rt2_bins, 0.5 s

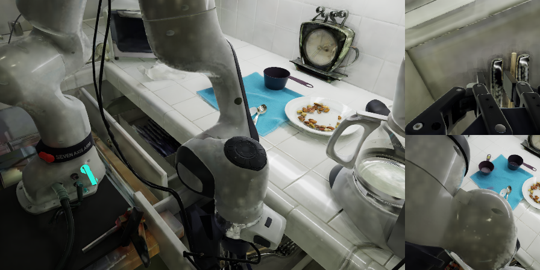R 155 -444 47, 0 0 -100, 38 92 0, 29. Camera -131 -672 691, 52 60 -60, 76 -65 1

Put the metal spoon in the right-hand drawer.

0 129 136 208 128 128 128 172
